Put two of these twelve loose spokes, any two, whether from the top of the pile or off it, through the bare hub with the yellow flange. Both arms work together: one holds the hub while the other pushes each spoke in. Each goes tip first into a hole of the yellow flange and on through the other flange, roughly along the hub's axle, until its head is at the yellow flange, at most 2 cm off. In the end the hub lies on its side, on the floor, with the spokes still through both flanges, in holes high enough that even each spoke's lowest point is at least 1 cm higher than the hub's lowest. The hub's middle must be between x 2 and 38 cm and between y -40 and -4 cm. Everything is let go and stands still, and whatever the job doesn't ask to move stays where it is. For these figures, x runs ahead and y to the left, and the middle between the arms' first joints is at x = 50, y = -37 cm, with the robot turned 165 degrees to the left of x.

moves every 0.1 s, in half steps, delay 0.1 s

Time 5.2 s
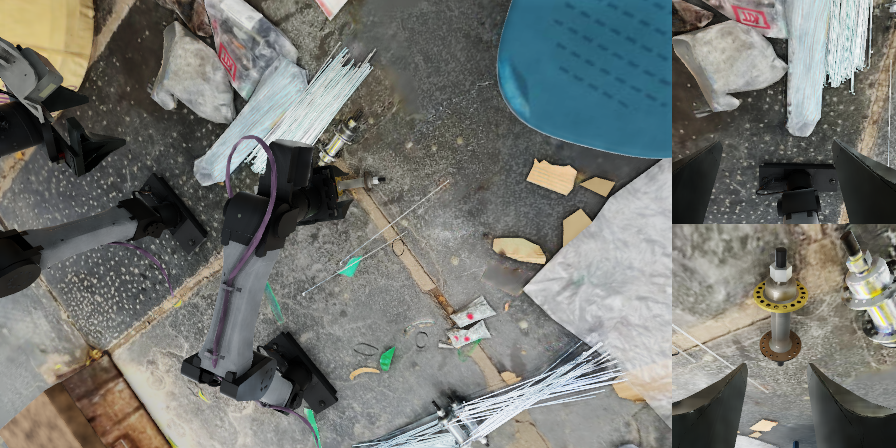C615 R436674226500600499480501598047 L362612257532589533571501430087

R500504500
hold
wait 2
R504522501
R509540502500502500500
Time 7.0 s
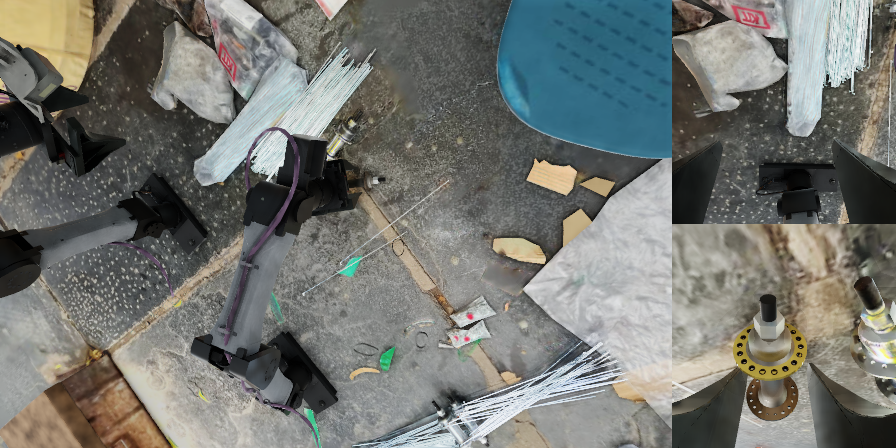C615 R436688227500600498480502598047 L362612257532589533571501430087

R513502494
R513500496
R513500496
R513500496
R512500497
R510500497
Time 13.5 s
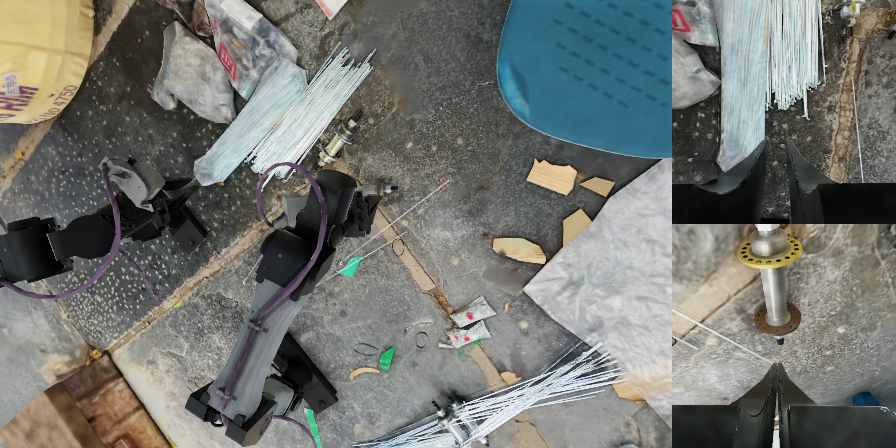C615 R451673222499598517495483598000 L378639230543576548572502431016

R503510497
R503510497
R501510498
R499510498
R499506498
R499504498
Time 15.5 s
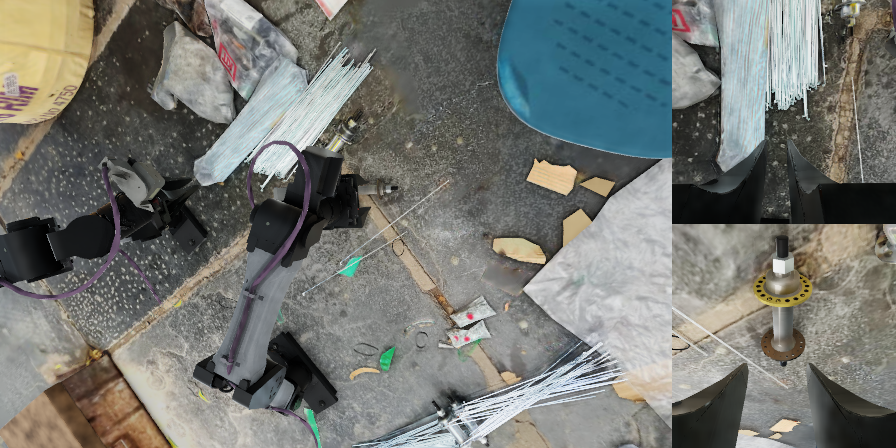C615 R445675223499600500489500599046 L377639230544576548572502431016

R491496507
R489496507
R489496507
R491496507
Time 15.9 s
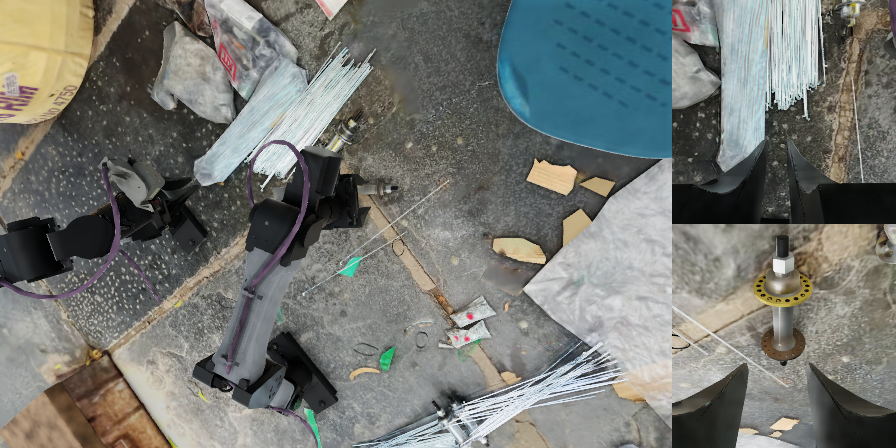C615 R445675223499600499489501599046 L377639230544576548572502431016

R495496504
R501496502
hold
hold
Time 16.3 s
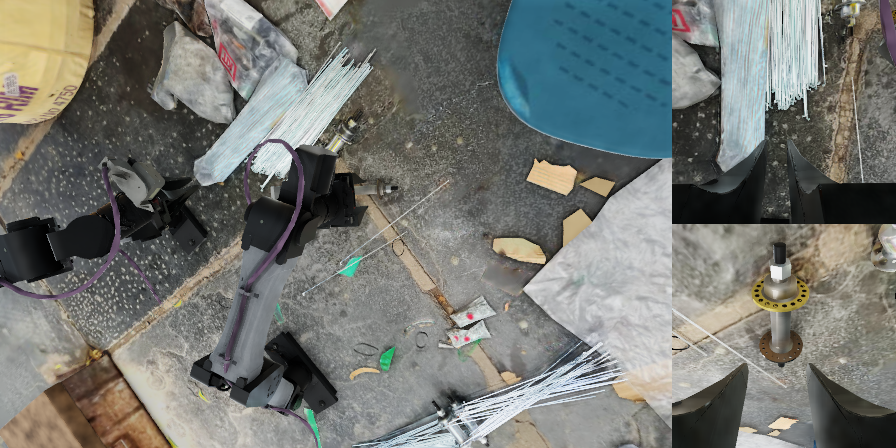C615 R444675223500600499489501599046 L377639230544576548572502431016

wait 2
R501520502
R501536502498500501500
R499550496
R498548486490500503500
R498552484490500503500
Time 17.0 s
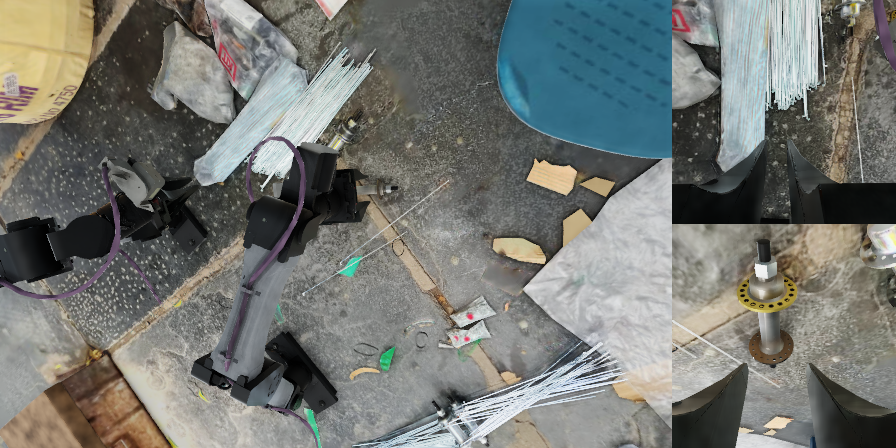C615 R444677225501600502489498599046 L377639230544576548572502431016

R498550486492500502500
R498548486492500502500
R498546484490500503500
R498544484490500503500
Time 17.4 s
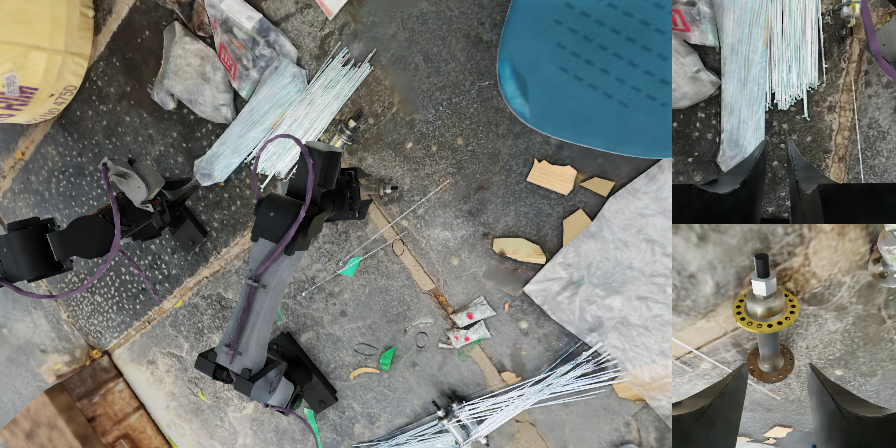C615 R444681225501600501489499599046 L377639230544576548572502431016

R498544484492500502500
R498542484492500502500
R497540482490500503500
R498534484492500502500
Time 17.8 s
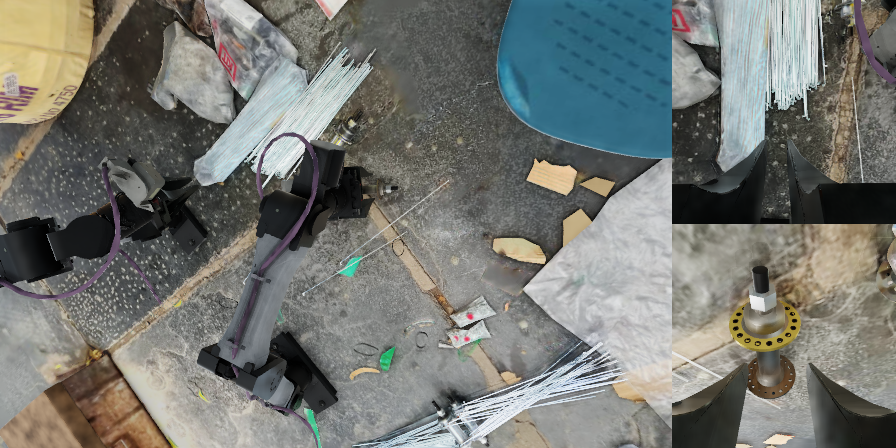C615 R444684225501600501489499599046 L377639230544576548572502431016

R498530484492500502500
R498526484492500502500
R498524484492500502500
R498524484492500502500
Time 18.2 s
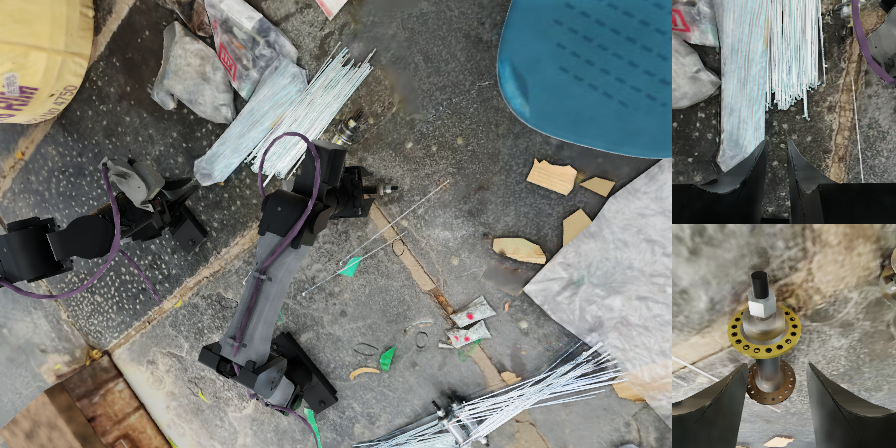C615 R444685225501600501489499599046 L377639230544576548572502431016

R498524484492500502500
R498520486494500502500
R500512492
R501504498
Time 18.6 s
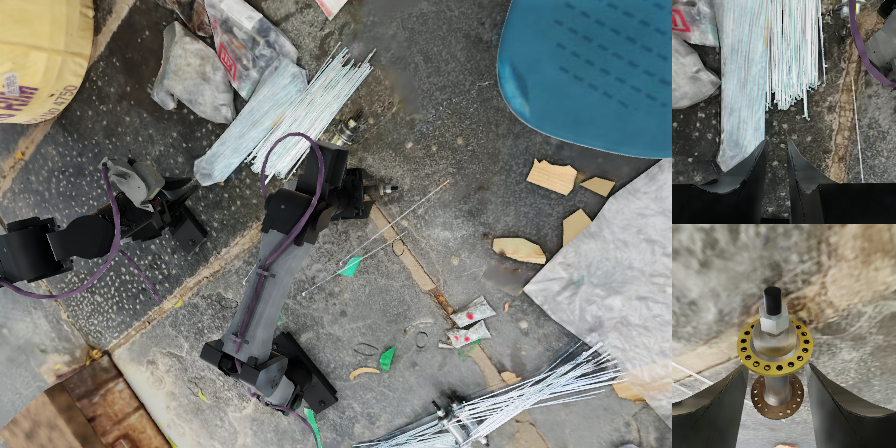C615 R444688223500600498489502599046 L377639230544576548572502431016

hold
hold
R502500499500500500460
R500500500500500500460
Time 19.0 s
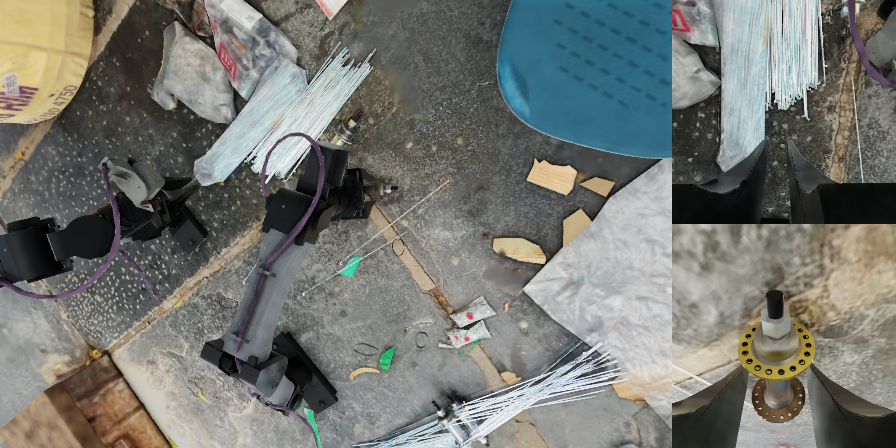C615 R444688223500600498489502599036 L377639230544576548572502431016

R500500500500500500473
R499500498498500501485
R503470497500500500484 L511518480505496496500
R506440498502500499484 L523538463510494491500
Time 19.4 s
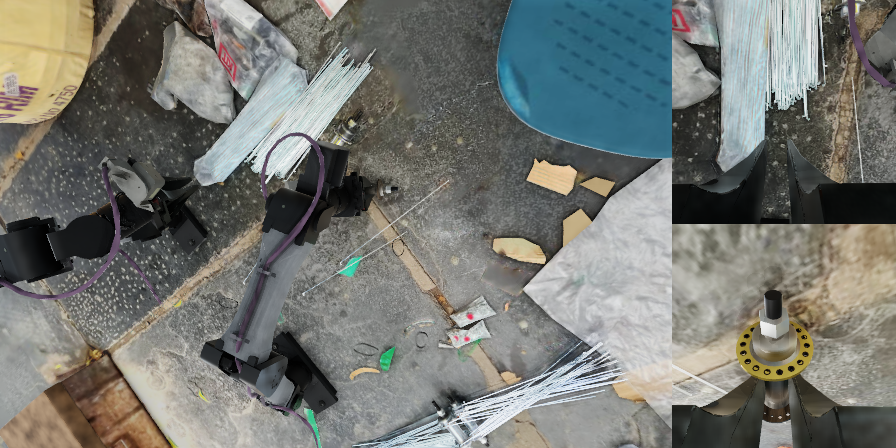C615 R444688223500600497489502599017 L378639229544576548572502431016

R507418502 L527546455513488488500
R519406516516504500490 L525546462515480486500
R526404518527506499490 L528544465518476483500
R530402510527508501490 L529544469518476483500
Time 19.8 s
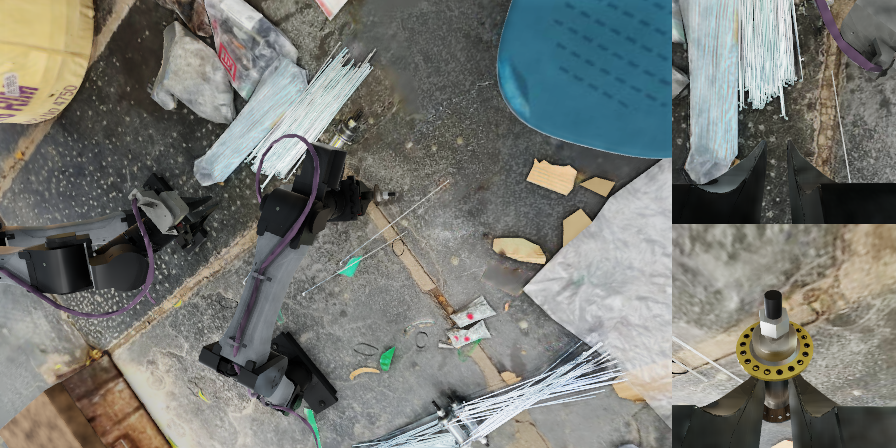C615 R444684221499600493489506599017 L383647219549571550570502429016

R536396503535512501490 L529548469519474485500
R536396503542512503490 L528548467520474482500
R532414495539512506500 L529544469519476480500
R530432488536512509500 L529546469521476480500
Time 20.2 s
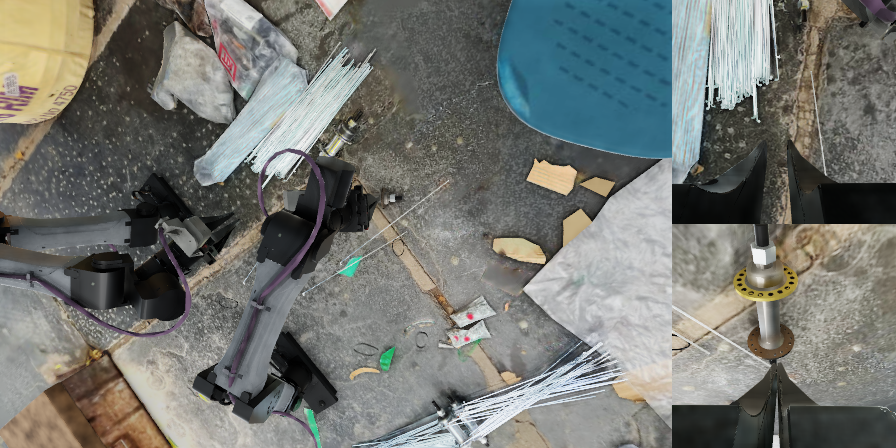C615 R450675221500600507495493600000 L388657210550565557574503432016

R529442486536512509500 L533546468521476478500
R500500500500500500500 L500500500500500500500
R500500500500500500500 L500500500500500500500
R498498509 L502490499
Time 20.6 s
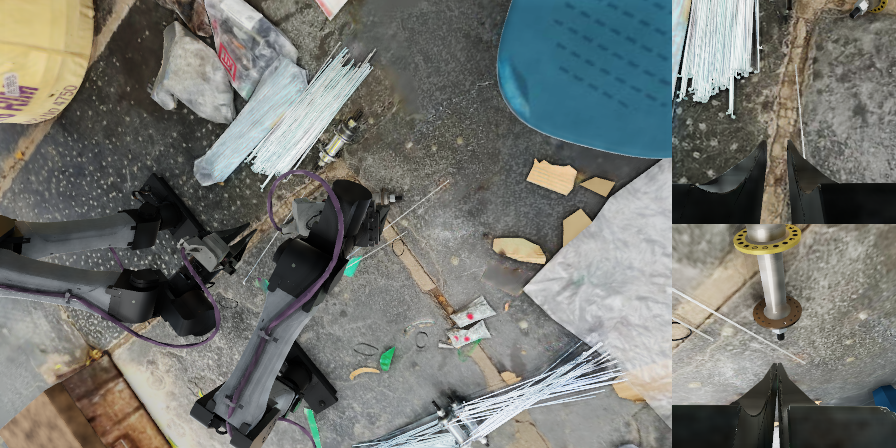C615 R455673218499599515501485599000 L390663205550560562577502436016

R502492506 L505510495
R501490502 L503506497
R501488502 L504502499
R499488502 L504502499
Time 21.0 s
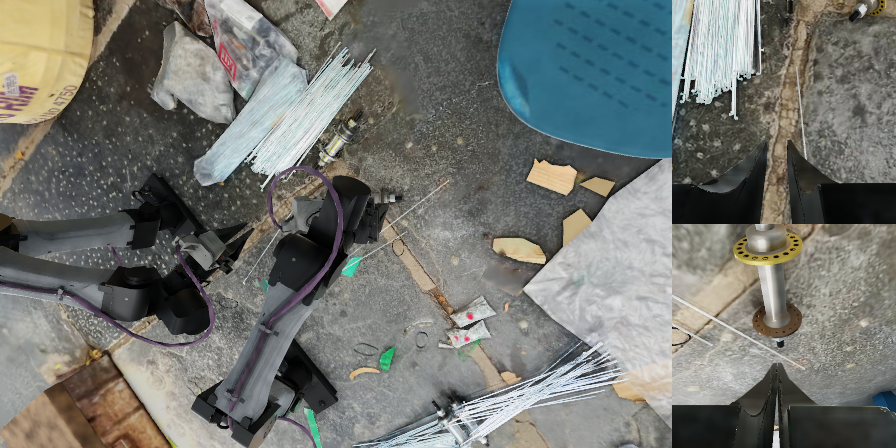C615 R454675219499599515500485599000 L390662205550561562576503435016

R489490505498498499500 L504502499
R465494508483492498500
R447496511472486497500
R445498519476484494500 L502496501
R469500517486492495500 L502496501
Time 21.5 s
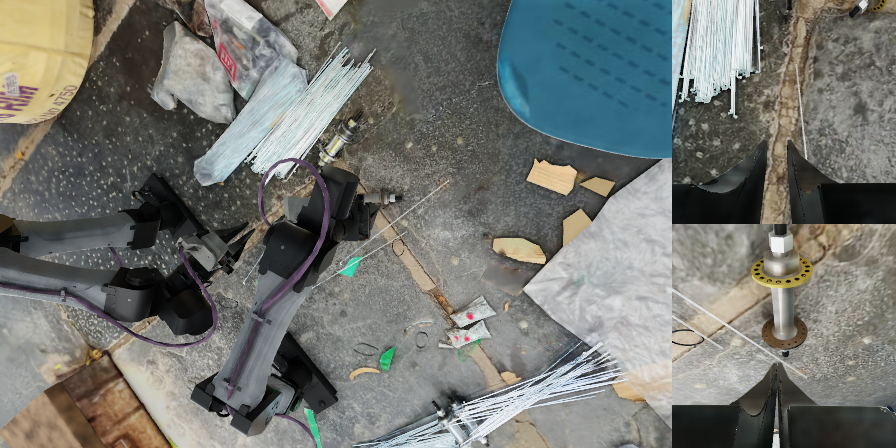C615 R449674218498600503495496600000 L390663205550561562576504435016

R495494512496498495500 L502496501
R507490509 L502496501
R508492506 L502496501
R506492507
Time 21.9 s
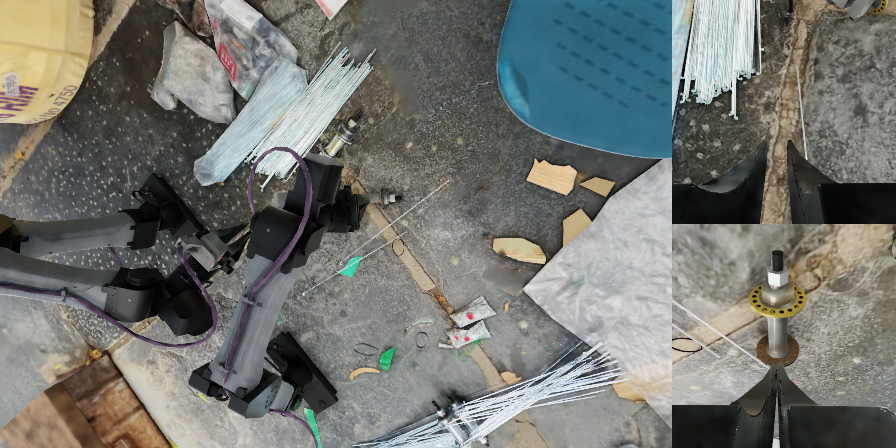C615 R445675220499600499491501600000 L390663205550560562576504435016

R504492507
R503494503
hold
hold
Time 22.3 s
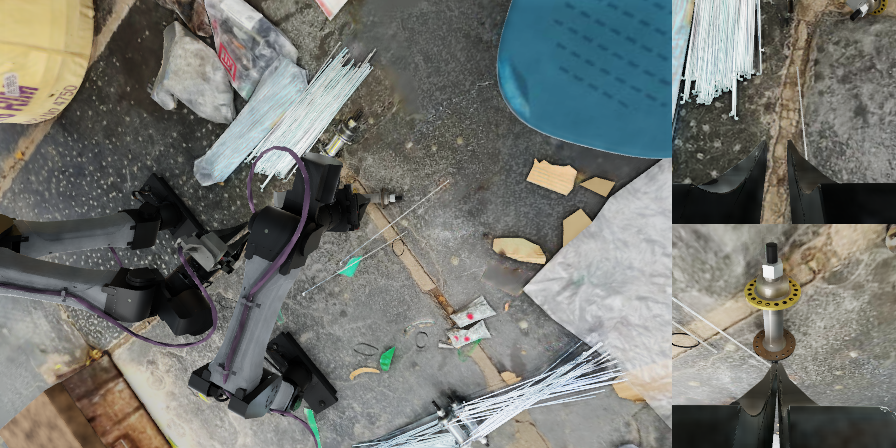C615 R446674220500600500492500600000 L390663205550560562576504435016

hold
L500494500498500499500
L498492501
L498492501
L498492501
L498492501
L498492501
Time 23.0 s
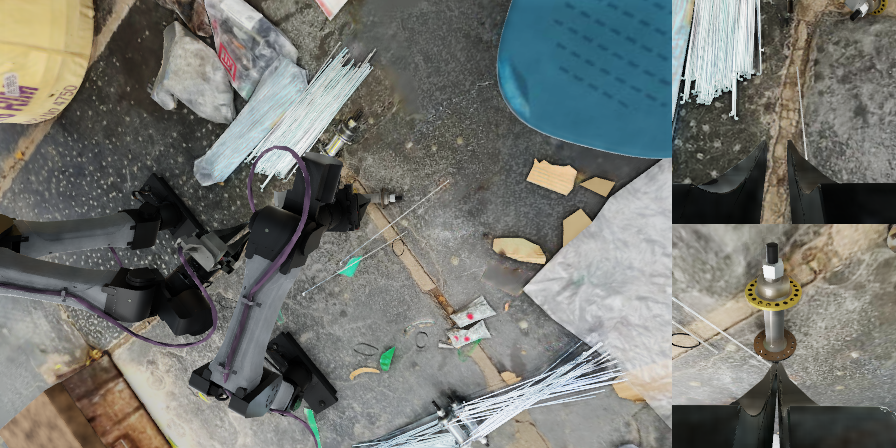C615 R446674220500600500492500600000 L390663205550560562576504435016

L500494500
hold
hold
hold
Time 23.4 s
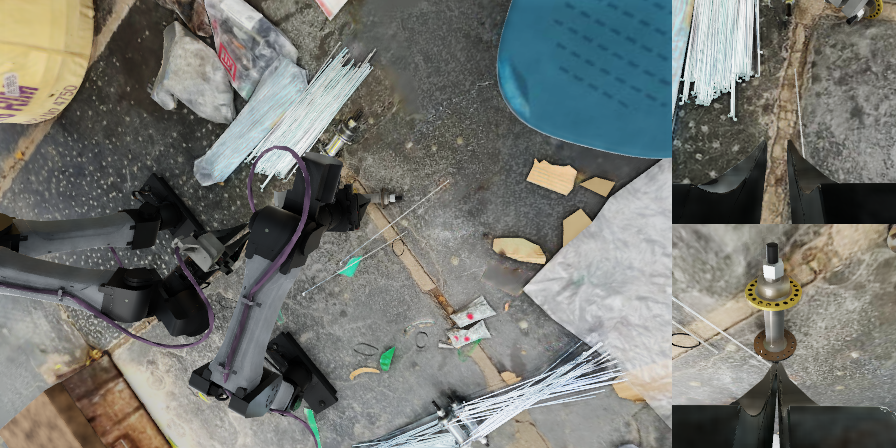C615 R446674220500600500492500600000 L391662205551560562576502435016

hold
hold
hold
R500500500500500500540
R500500500500500500540
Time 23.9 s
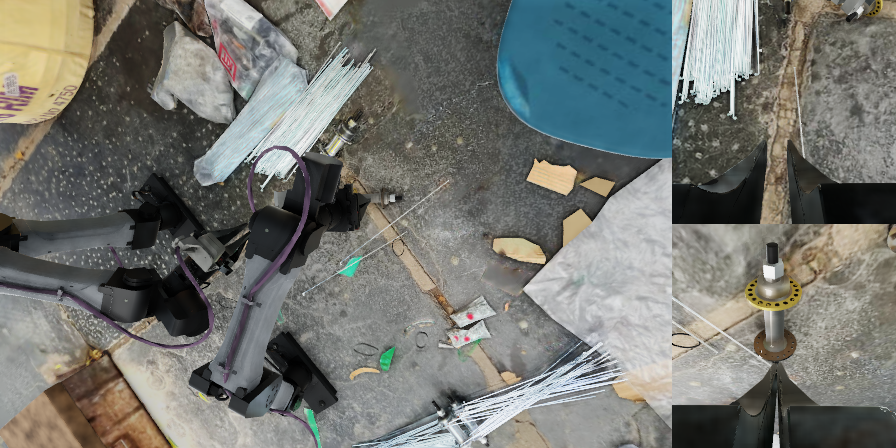C615 R446674220500600500492500600006 L391662205551560561576502435016

R500500500500500500533
R500500500500500500507
R504522499
R507540496498502501500
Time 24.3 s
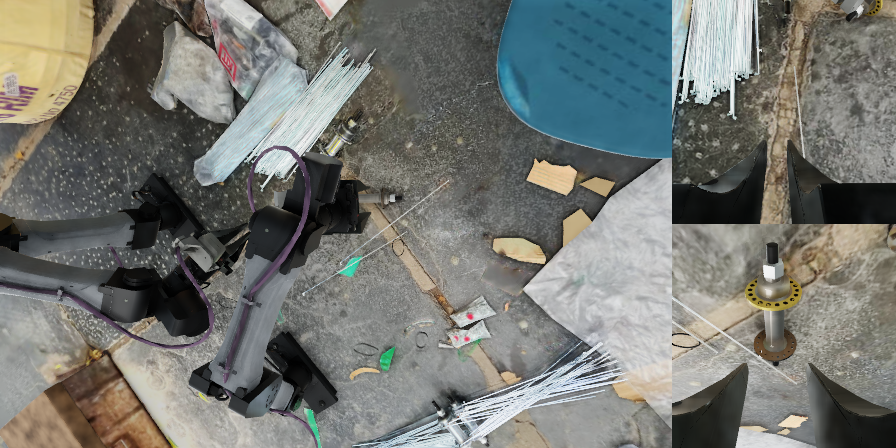C615 R446674220500600500492500600046 L391662205551560561576502435016

R508554490
R506548484492502502500
R506544484492504502500
R506540486
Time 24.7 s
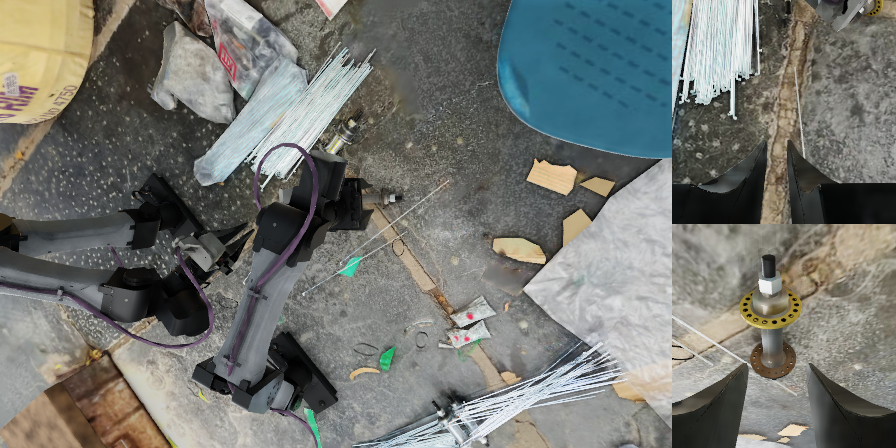C615 R446679221500600499492501600046 L391662205551560561576502435016

R506540486
R506538484494502500500
R508536483494502500500
R508534485
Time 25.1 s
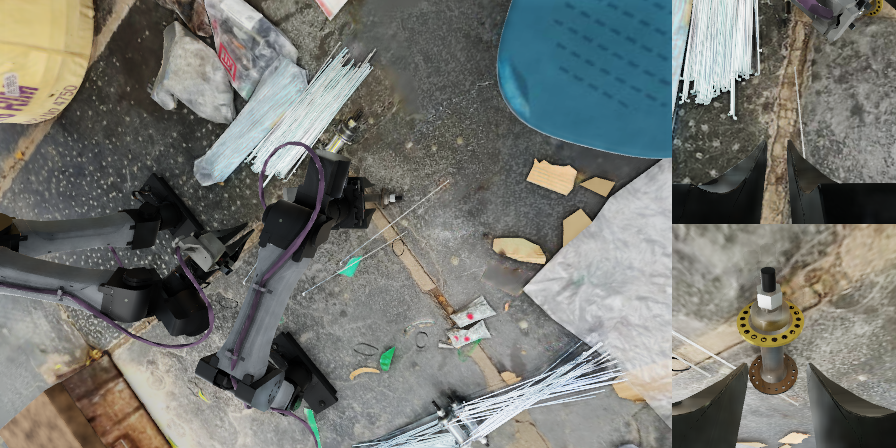C615 R446683221500600499492501600046 L390662205551560561576502435016

R506534486
R506532486
R506528486
R506522486
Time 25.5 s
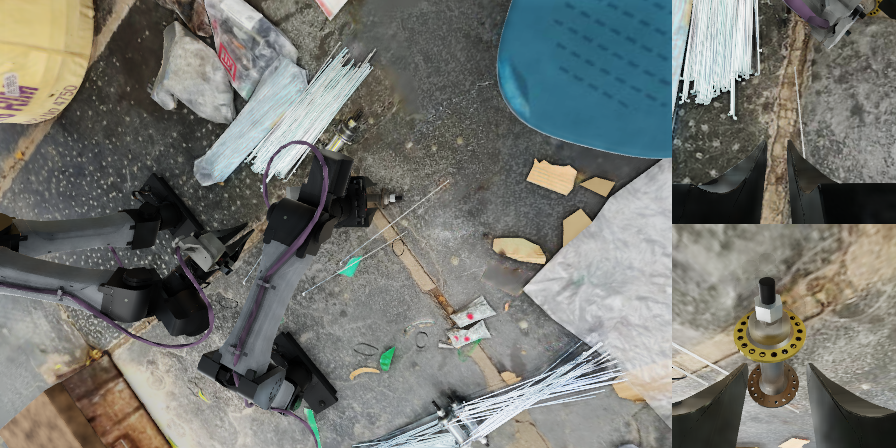C615 R446686220500600499492501600046 L390662205551560561576503435016

R506518486
R506516486
R506516486
R506512490
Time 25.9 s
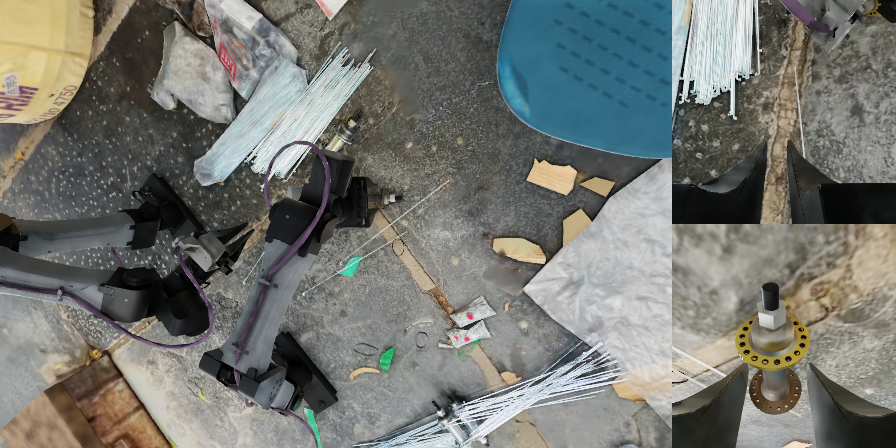C615 R446687220500600498493502600046 L390662205551560561576502435016

R505508495
R501504498
hold
hold
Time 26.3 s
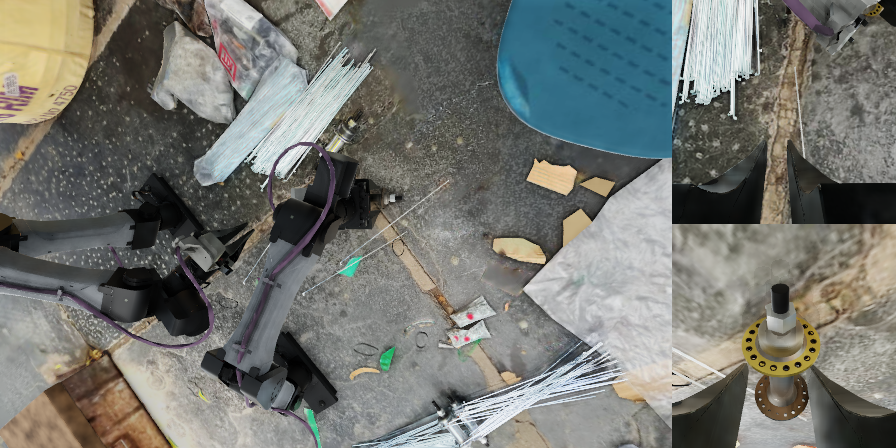C615 R447688219500600497493503600046 L390662205551560561576503435016

hold
R500500500500500500460
R500500500500500500460
R500500500500500500473
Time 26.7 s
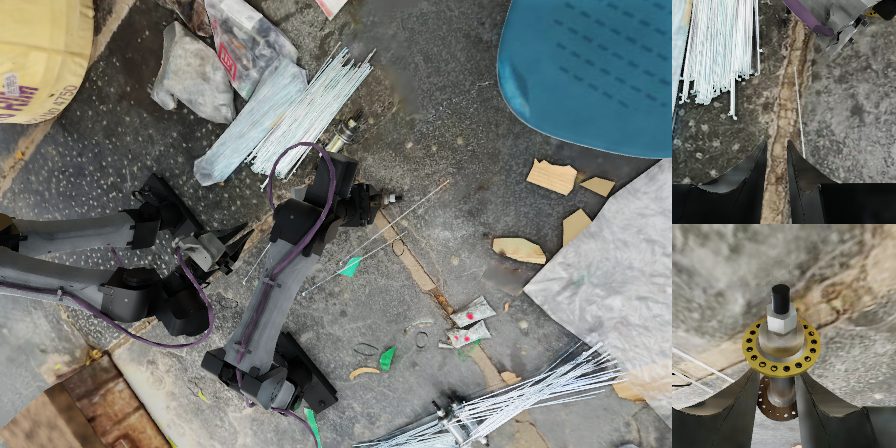C615 R447688219500600497493503600022 L390662205551560561576503435016

R498500499498500501485
R499500498498500501484
R500500500500500500484
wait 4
R500470500 L509514489505496495500
R502440499502502501490 L519528478511490489500
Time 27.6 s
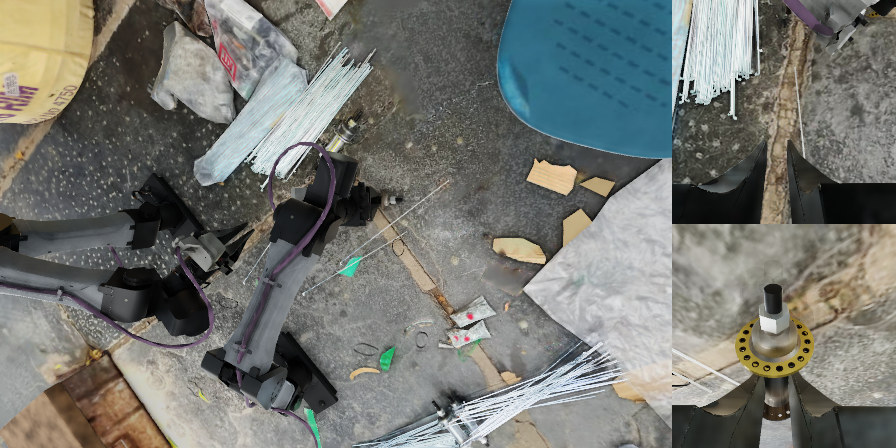C615 R447688219500600497493503600017 L391662205551560562576502435016

R504420505 L524538475515486486500
R517402518520504499490 L526554474517484481500
R526392520531508498490 L529560477516482475500
R520404513529506498490 L519546486513486480500
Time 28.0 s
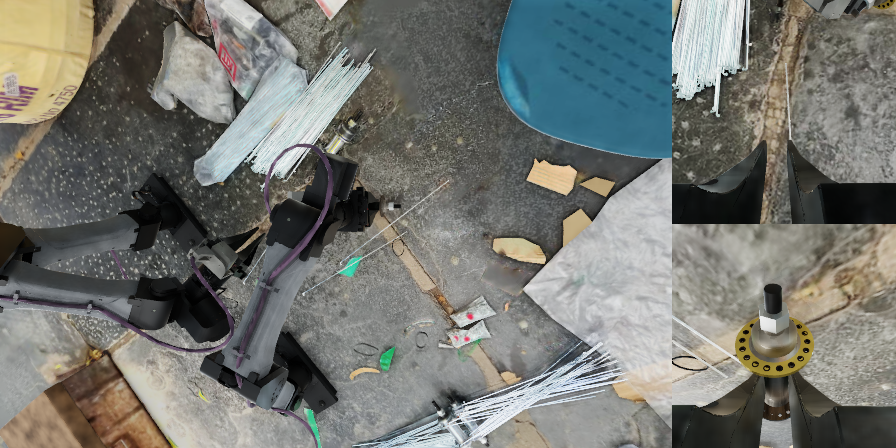C615 R448684216499600493495507600017 L394669201550554568579504439016

R526396511540510501490 L507522496508490485500
R530398504549512503490 L504502499505494488500
R537402498553514504490 L504502499506498492500
R541402491555514504490 L501504498505500496500
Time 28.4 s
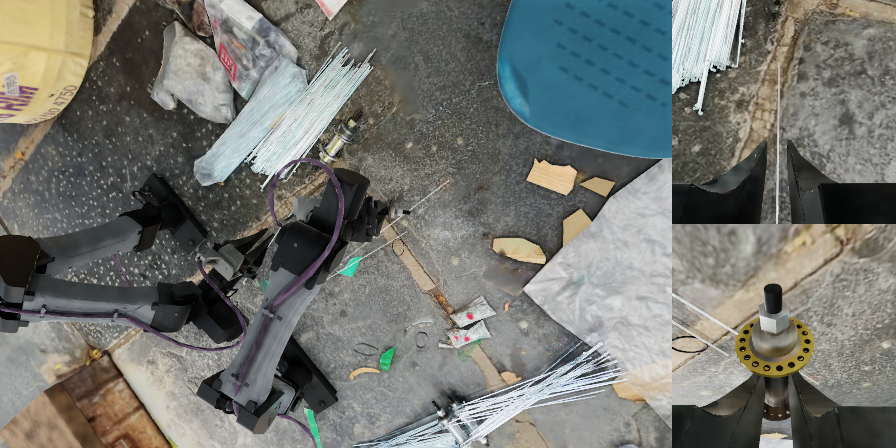C615 R454678216499600507502493600017 L395673200549550572582500443016

R538402494557512503490 L501506496
R534402495557510503490 L499506498
R532402495557508503490 L499504498
R534402495558506501490
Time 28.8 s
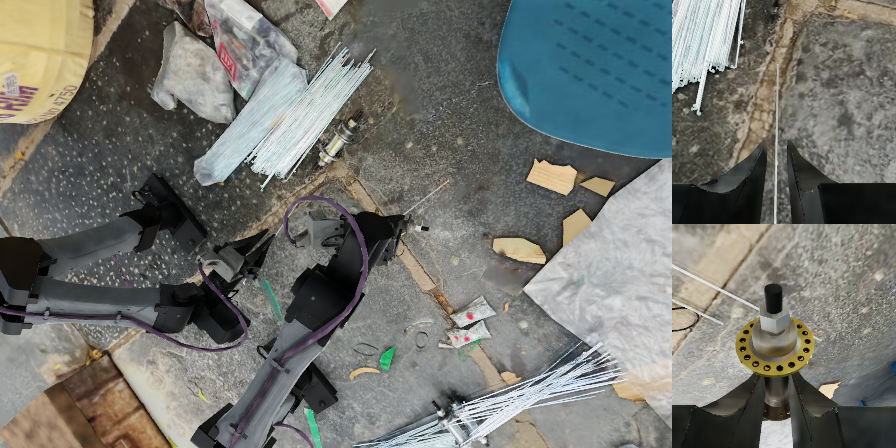C615 R463672213500595530512470595017 L396673200550548572582500443016

R534402495558504499490
R534400495559502494490
R534398497558500492490
R534396495558500490490
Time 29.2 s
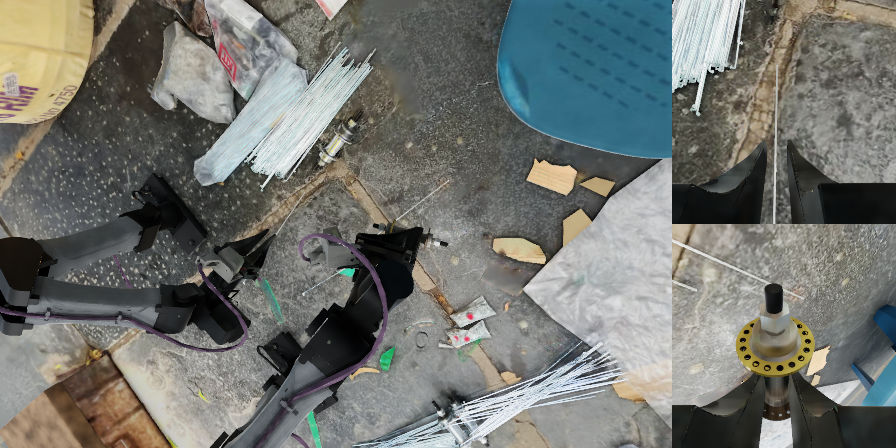C615 R473666210506585552519448583017 L396673200550547573582500443016

R530398496555498487490
R522400498550494486490
R515406500544492488490
R502414506535492490490
